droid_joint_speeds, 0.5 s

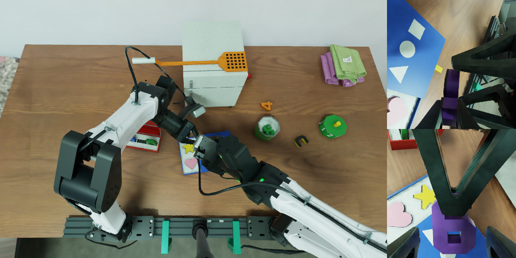R joints 46 69 35 -10 4 -24, 245 -19 142, 55 46 -69, 81 -47 34, 53. L joints -21 109 77 -64 54 26, 263 11 148, -33 -74 -58, -52 -37 77, 12. Camera 67 33 794, 34 -1 -94, 0 -100 1

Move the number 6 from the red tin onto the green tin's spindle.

[0.00, 0.00, 0.00, 0.00, -0.01, -0.01, 0.73, 0.00, 0.00, 0.01, -0.01, 0.00, 0.00, 0.94]
